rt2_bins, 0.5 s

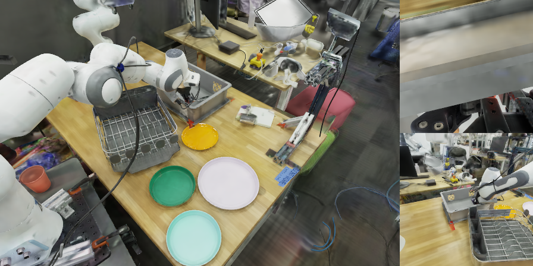R 777 318 40, 25 13 -96, 7 99 15, 15. Camera 200 -510 822, 44 55 -71, 78 -62 0

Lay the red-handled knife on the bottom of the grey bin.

0 128 128 127 128 128 128 162
